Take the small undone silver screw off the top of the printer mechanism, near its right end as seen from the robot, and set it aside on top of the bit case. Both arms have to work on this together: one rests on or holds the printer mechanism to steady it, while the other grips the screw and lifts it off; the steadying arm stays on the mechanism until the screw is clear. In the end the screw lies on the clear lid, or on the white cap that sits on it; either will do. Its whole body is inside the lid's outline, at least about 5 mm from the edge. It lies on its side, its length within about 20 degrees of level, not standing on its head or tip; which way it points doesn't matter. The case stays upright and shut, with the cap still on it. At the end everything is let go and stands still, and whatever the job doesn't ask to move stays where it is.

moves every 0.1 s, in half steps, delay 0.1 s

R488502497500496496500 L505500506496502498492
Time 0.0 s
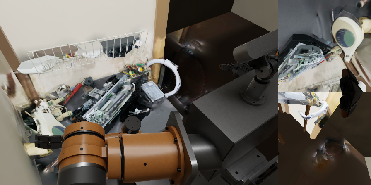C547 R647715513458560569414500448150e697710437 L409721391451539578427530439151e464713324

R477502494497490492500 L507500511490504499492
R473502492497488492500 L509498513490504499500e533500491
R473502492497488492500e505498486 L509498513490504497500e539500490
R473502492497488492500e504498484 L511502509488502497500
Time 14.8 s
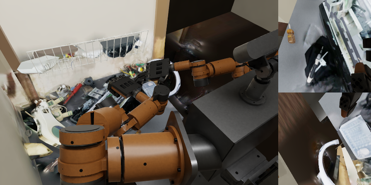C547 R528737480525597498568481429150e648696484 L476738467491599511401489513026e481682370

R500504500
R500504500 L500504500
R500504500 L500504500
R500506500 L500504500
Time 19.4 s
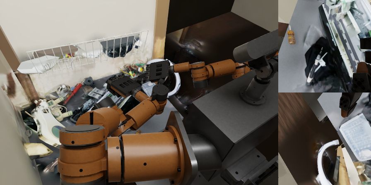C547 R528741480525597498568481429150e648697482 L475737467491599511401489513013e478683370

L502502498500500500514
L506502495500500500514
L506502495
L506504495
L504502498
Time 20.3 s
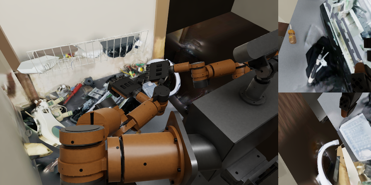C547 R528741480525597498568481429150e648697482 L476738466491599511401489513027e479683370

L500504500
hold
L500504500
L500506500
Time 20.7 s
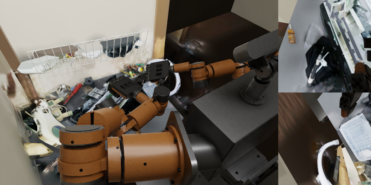C547 R528741480525597498568481429150e648697482 L476739466491599511401489513027e480683370

L500504500
L500504500
L500504500
L500506500
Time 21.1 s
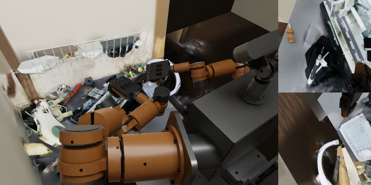C547 R528741480525597498568481429150e648697482 L476740466491599511401489513027e481683370

L500506500
hold
hold
hold
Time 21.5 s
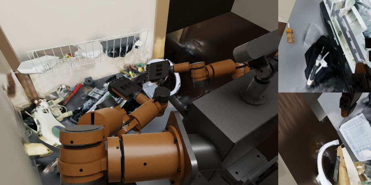C547 R528741480525597498568481429150e648697482 L476740467491599511401489513026e482683370

hold
L498500498
L498502498
L496502498
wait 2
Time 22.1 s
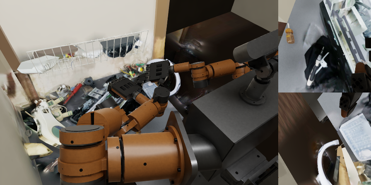C547 R528741480525597498568481429150e648697482 L476740466491599511401489513026e481683369

hold
hold
L500502500500500500487
L500504500500500500487
L500504500
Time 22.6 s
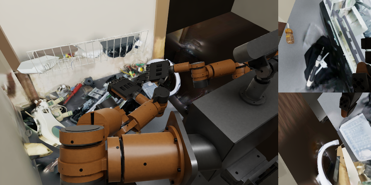C547 R528741480525597498568481429150e648697482 L475741466491599511401489513013e481683369

L500504500
hold
hold
hold
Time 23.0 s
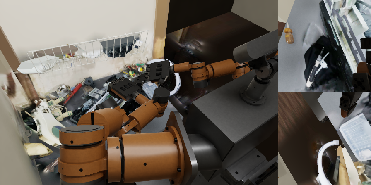C547 R528741480525597498568481429150e648697482 L475741466491599511401489513013e481683369

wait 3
L500498500
L500494500
L500490500
L500488500
L500490500
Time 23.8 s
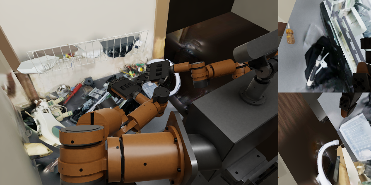C547 R528741480525597498568481429150e648697482 L475740466491599511401489513013e480683369

L500490500
L500490500
L500492502
L500494502
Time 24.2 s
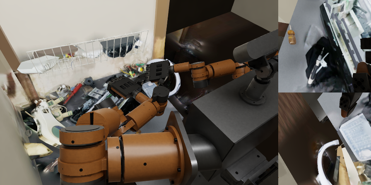C547 R528741480525597498568481429150e648697482 L475738466491599511401489513013e478684370

hold
hold
hold
L500496502500506500500
L500492504500512500500
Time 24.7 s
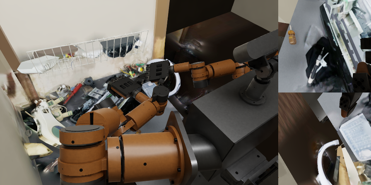C547 R528741480525597498568481429150e648697482 L475737466491599511402490514013e477684370

L500490504500512500500
L500490504500512500500
L500490504500514500500
L500492504500514500500
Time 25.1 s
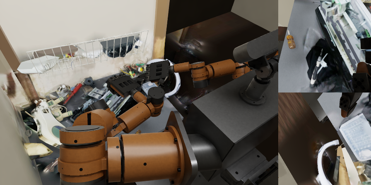C547 R528741480525597498568481429150e648697482 L476735467492599512403490522013e469687369

L501492506500512500500
L503492508500512500500
L503494508502512500500
L501496508502514500500
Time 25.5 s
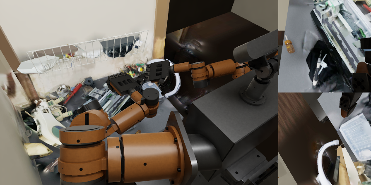C547 R528741480525597498568481429150e648697482 L477733469494599513406490533013e460687369

R502488502 L503498510500512500500
R506476503 L501500510498510500500
R505478506 L503500508500508500500
R505480506 L501500508500508500500
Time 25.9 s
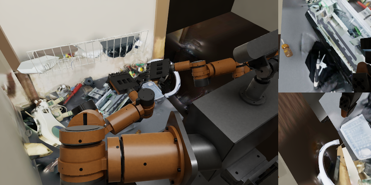C547 R528738480525597498568481429150e648696484 L477733470495599513409490541013e455687369

R509476507 L503500508500510500500
R509480505 L501498508500508500500
R511482509 L501500508500506500500
R515482511 L503500508500508500500
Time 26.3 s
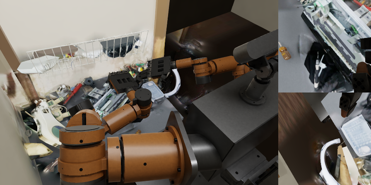C547 R530734481525597498568481429150e649695486 L478733472496599513412490546013e451687369

R517482512 L503500508500508500500
R511488509 L500500504
R511490511 L502500504500506500500
R517486512 L503500508500510500500
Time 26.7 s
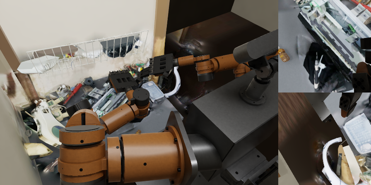C547 R533731483525597498568481429150e652693489 L478733474497599514415490551013e449686369

R519486514 L501500508500508502500
R519488514 L503500508500508500500
R521490514 L503500508500508500500
R522490516 L501498506500506500500
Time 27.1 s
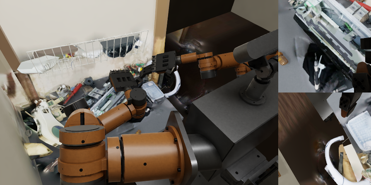C547 R537728486525597498568481429150e655692492 L479734475497599514418490557013e445685369

R517492512 L503500506500506500500
R517492512 L501500506500506500500
R519490514 L501500506500506500500
R522490516 L503500506500506500500
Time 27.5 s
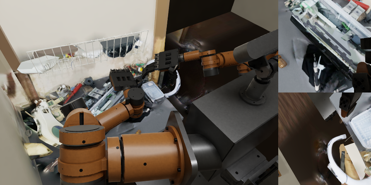C547 R541726489525597498568481429150e659691495 L480734477498599514421490560013e443684369

R519490514 L503500506500506500500
R519490514 L501500506500506500500
R522490516 L501500506500506500500
R522490516 L503500506500508500500
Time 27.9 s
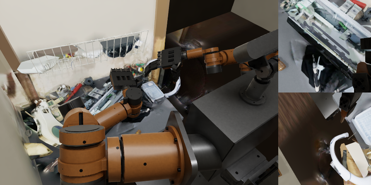C547 R545724491525597498568481429150e663690497 L480734478499599514423490564013e441683369

R519492514 L503500506500506500500
R511496509
R511496507e513488513 L500498504500504500500
R515492509e517486514 L502498504
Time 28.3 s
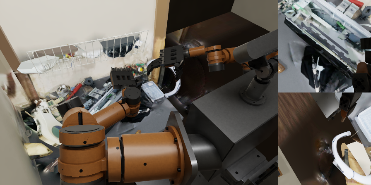C547 R549723494525597498568481429150e667688499 L480734479499599514426490566013e440683369

R515492513 L500500504500504502500
R513494511 L502500504500506500500
R511496509 L500500504
R511496507 L500500502500502500500
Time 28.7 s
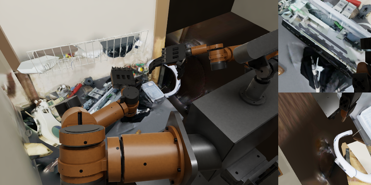C547 R552721496525597498568481429150e670686501 L481734480500599514429490569013e438682369

R509496505 L502500502
R507496505 L500500502500502500500
R507496505 L500498502500504500500
R507496505 L500498502
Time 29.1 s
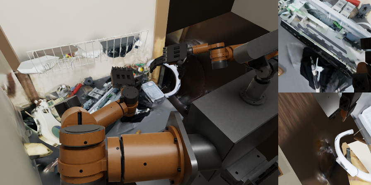C547 R554721497525597498568481429150e672685502 L481734480500599514430490571013e438681369

R507496505 L500500502
R507496505 L502500504500504500500
R506496503
R504498504
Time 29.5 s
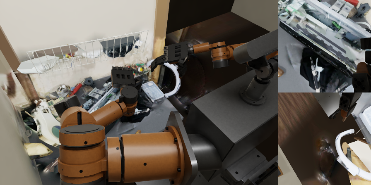C547 R555720498525597498568481429150e673685503 L481734481500599514431490572013e437681369

R504498504
R504498504
R504498504 L500500502500502500500
R504498504
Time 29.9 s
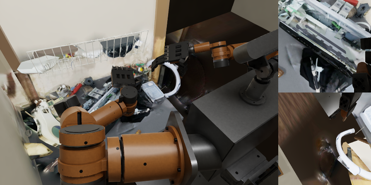C547 R556720499525597498568481429150e674684503 L481734481500599514431490572013e437681369

R502498502 L500500502500502500500
R502498502
R504498504
R504498504 L502500502500502500500
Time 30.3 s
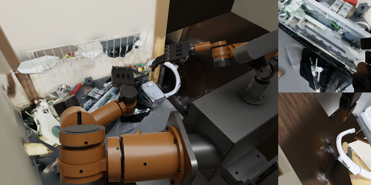C547 R557719499525597498568481429150e675684504 L481734481501599514432490573013e437681369

R504498504
R504498504e507490507
R502498502 L500500502500502500500
hold
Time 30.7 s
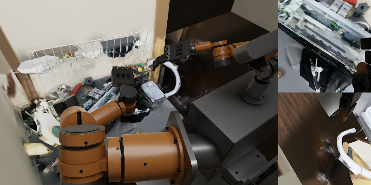C547 R557719500525597498568481429150e676683504 L482734481501599514433490573013e436681369

hold
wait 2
R507498505 L510502501500504500500
R513498509 L518502500500506500500
R515500511 L520500500500506500500
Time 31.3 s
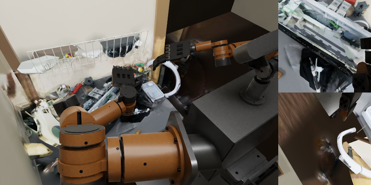C547 R558719500525597498568481429150e677682505 L482734482501599514434490574013e436680369

R515500511 L520500500500508500500
R515500511 L520502500498508500500
R515498511 L518502502498506500500
R515498511 L520500502500506500500
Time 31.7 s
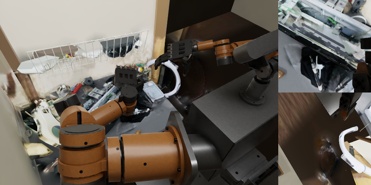C547 R561718503525597498568481429150e680681505 L487734481501599513438491578013e437680370

R515500511 L520500500500506500500
R515500511 L520500500498506500500
R515500511 L520500500498506500500
R513500511 L522500502500506500500
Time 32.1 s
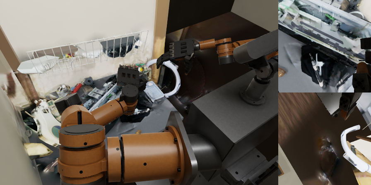C547 R564718505525597498568481429150e684679506 L491734482502599512441492581013e438679370

R513498511 L522502502500508500500
R515498511 L520502500500508500500
R515500511 L518500500498506500500
R515500511 L520502500498506500500
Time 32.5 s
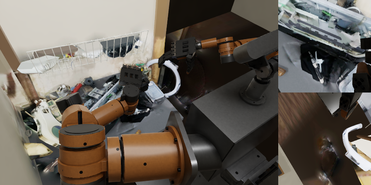C547 R567718507525597498568481429150e687678506 L496735482503599512446492584013e439679371

R515498511e521482506 L520500502500506500500
R515500511e521482506 L520502500500506500500
R515500513 L520502500498506500500
R515500511 L520504500498506500500
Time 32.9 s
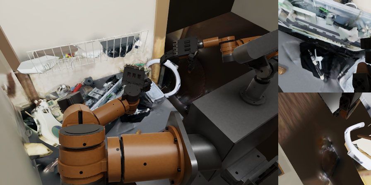C547 R570718509525597498568481429150e691675507 L500735482503599511449492586013e440679372

R515498511 L520502502500506500500
R515498511 L518504500500506500500
R515500511 L518506500498506500500
R515500511 L520506500498506500500
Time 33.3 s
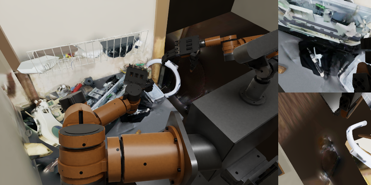C547 R574717511525597498568481429150e695673507 L505736482504600509454493588013e442679373

R515500511 L520504500
R509500505 L518506500498504500500
L518508500498506498500
L518506502498506500500
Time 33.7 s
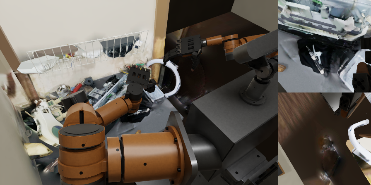C547 R576718513525597498568481429150e697672507 L509737482504600508457495590013e444678373

L518508500
L518508500498504500500
L518510500
L518508500498504500500
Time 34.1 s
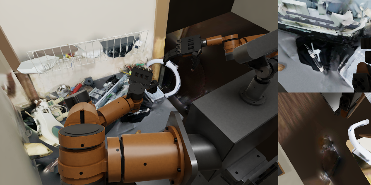C547 R576717513525597498568481429150e697672507 L513739482504600506460496592013e447678374

L520510500
L516510502498504498500
L516512500
L514510501498504500500
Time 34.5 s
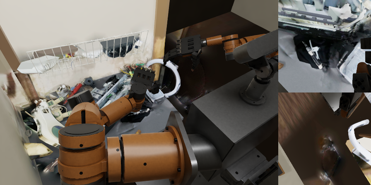C547 R576717513525597498568481429150e697672507 L516741482505600505463497593013e450679374

L518510498
L514510501500502500500
L514512499498504500500
L512510499
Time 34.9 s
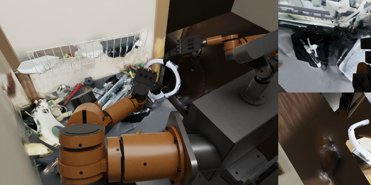C547 R576717513525597498568481429150e697672507 L520744482505600504465498594013e453680374

L512508501
L514512501498502500500
L514512501
Re502490504 L512508501500502500500
